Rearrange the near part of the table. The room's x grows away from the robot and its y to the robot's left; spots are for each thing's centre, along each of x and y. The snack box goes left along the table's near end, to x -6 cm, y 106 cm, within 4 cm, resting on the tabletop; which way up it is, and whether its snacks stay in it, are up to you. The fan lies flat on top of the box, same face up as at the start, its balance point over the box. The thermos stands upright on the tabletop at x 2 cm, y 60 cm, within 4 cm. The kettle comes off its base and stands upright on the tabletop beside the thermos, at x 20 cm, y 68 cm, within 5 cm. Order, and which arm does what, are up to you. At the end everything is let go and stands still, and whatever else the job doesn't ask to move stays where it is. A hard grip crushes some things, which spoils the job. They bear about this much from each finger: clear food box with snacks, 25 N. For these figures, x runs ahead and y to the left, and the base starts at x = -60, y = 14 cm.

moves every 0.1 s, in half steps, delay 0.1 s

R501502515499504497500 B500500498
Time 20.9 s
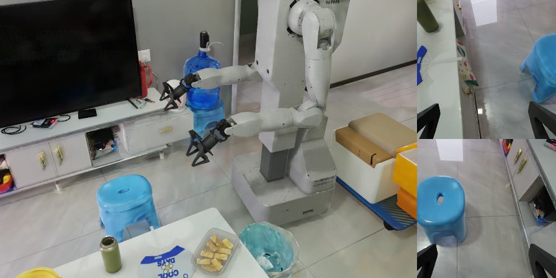C534 R433755710422560480465484592089e578725756 L478755582427562470470511595089e619725637 E500564

R506506525498506495500 L497500503
R509510546496512492500 L497500503
R514518556495514490500
R516518561494516487500
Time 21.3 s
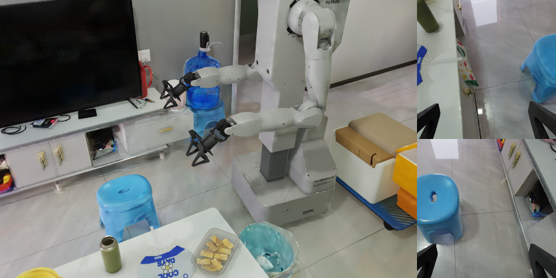C534 R433756720423562485471487595089e579725757 L478755582427562470470511595089e619725637 E500564

R518518562494516487500
R514512548497514490500
R514514548495514490494
R514516554493516489494
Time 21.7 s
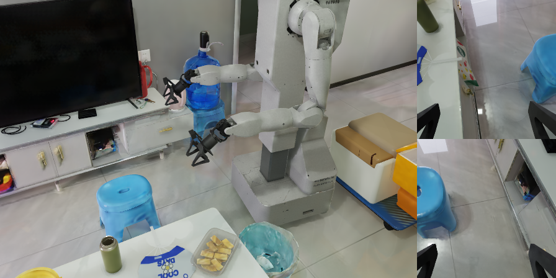C534 R435759733427567492481491598087e581725756 L478755582427562470470511595089e619725637 E500564

R514514550495514490500
R515514552495514490500
R514514556493514489500
R513514552495514490500
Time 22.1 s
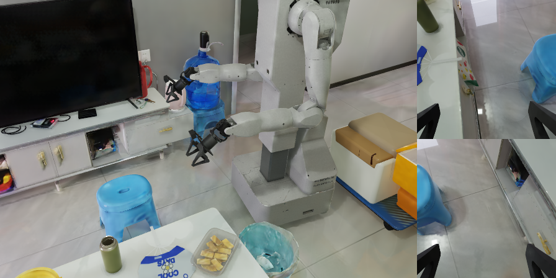C534 R436761745431572497492496600083e582725755 L478755582427562470470511595089e619725637 E500564

R512516555495514490500
R514518556493516489500e498500506
R512518549493514489500e495500509
R511516553496514488494
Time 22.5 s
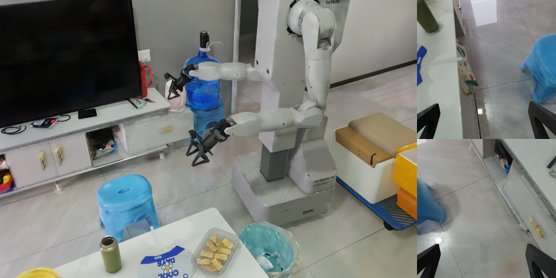C534 R438764757436577502503500600083e581725756 L478755582427562470470511595089e619725637 E500564

R509514563496516488494
R507510558497516490500
R507510558497512490500
R511514574498514489500
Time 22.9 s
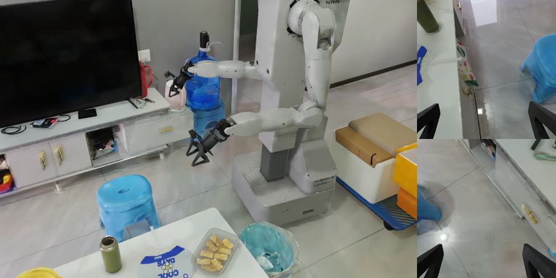C534 R439766769442581506515504599077e580724763 L478755582427562470470511595089e619725637 E500564

R511516568498512489500
R509514567500512489495
R510514565498514489495
R512514562497512490500
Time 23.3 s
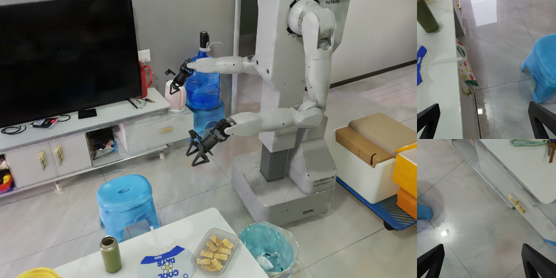C534 R441769782449585509526505596072e577722775 L478755582427562470470511595089e619725637 E500564

R511514568497514490500e490484552
R511516568496516488500e488482551
R509514563498512489500
R508512565500512489495
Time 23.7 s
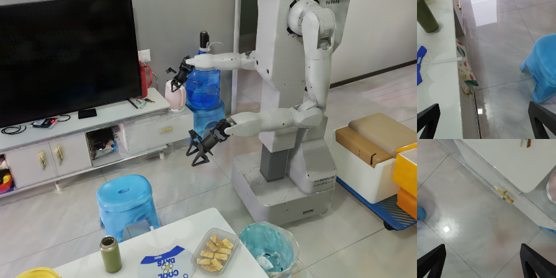C534 R443772796456589512536506593072e575719783 L478755582427562470470511595089e619725637 E500564

R510514565496516488495
R507516556495514490500
R503510563497514490500
R505508568497516490500e479480539
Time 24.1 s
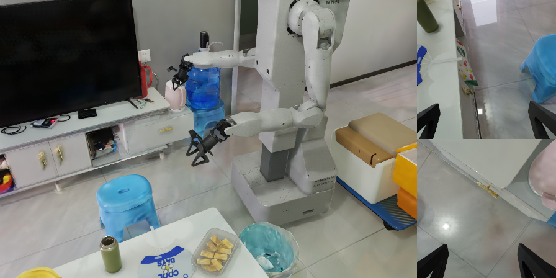C534 R445775808464592514547505588067e572717789 L478755582427562470470511595089e619725637 E500564

R506510560497512490500e482478544
R505508568499514491500
R508512571498516489500
R508514560495514490500e478478537
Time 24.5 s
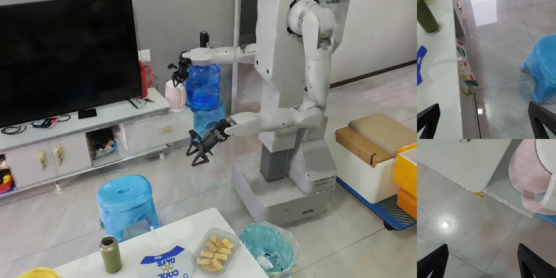C534 R447777823472595516558503581067e568714795 L478755582427562470470511595089e619725637 E500564

R505514551495512490494e477472547
R505508568497514490494
R507504575501514492500
R504506548498510493500e480472537
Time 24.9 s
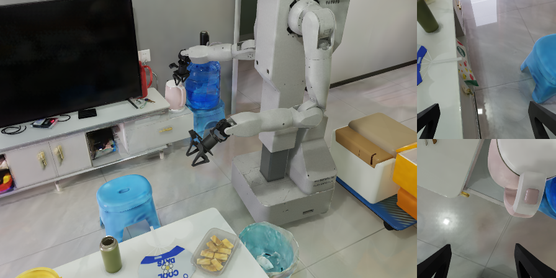C534 R449779835480597515566502575061e563710801 L478755582427562470470511595089e619725637 E500564

R503510527496508492500e484470543
R500502534499506496500
R504498542502506494500
R503504520e494474534
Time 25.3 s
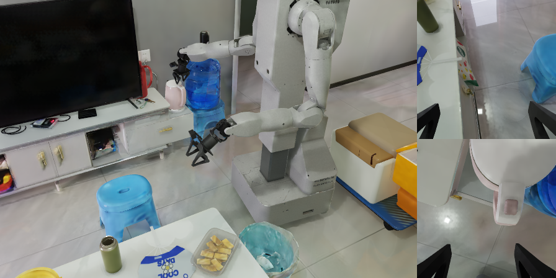C534 R449780839484598513569501572061e560706806 L478755582427562470470511595089e619725637 E500564

R501504509499502497500e496470541
R502500518501502498500
R504496531503504497500
R504504518501504498500e493472531
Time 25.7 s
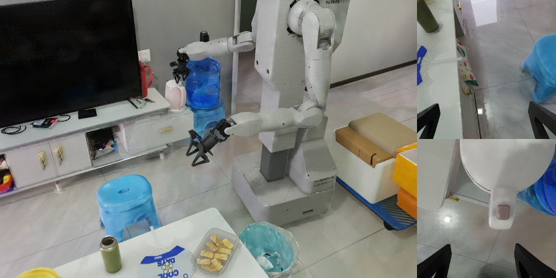C534 R449781843486598513571501570061e559701812 L478755582427562470470511595089e619725637 E500564

R504506512499504497500e492466540
R503498516
R503492522
Re500490511
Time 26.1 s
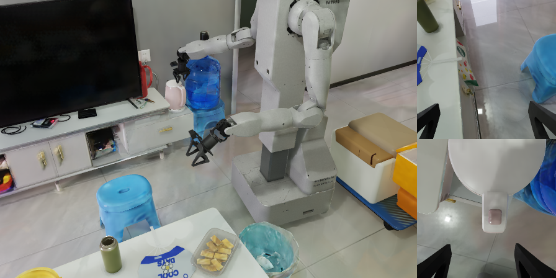C534 R449781845487598512573501569061e558697816 L478755582427562470470511595089e619725637 E500564

R503504497e501492509
R506506496
hold
hold
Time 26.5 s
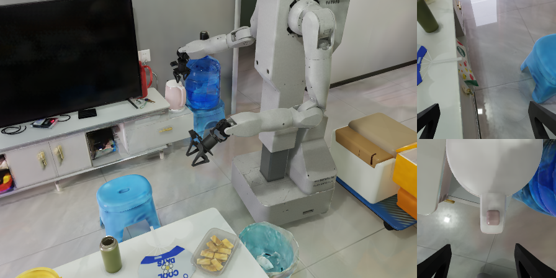C534 R449782845488598513573500569061e557696817 L478755582427562470470511595089e619725637 E500564

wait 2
R501514509
R500526517
R501538522503502499495e474480512
R495540519501502498495e469480510
R488532521
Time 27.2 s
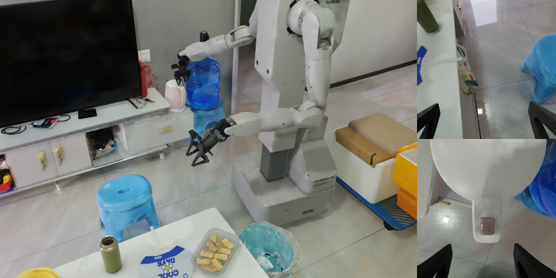C534 R451791846489599512572500569056e554695817 L478755582427562470470511595089e619725637 E500564

R483528524
R485534507
R489542502e465500485
R493544502e462500482
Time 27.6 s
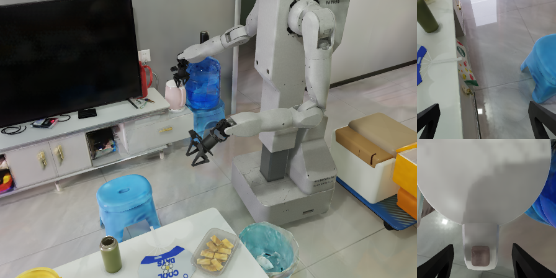C534 R448797850488598513572499569056e547694815 L478755582427562470470511595089e619725637 E500564

R490542505
R485534507
R485534499
R489520494499502502460
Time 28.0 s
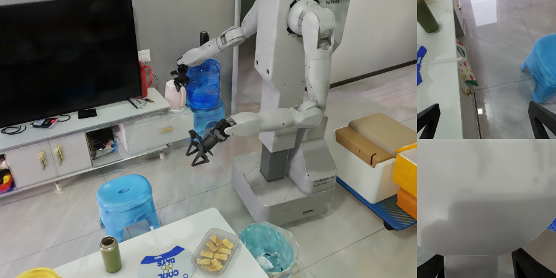C534 R447804853488598514573499569056e541695811 L478755582427562470470511595089e619725637 E500564

R496512488499502502460
R500506494499502502460
R502502494500500500468e498500499
R500500494500500500468
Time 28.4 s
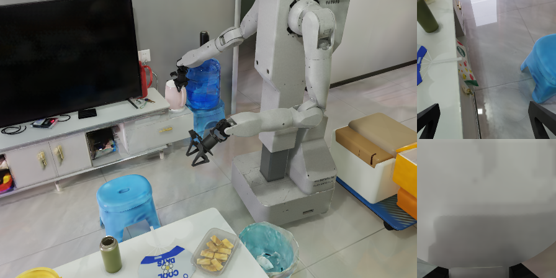C534 R447805852488598514573499569033e540695810 L478755582427562470470511595089e619725637 E500564

R500500494499502502468
R498494495502500505490e520498514
R497484497507500509490e533496525
R496464499510498512490
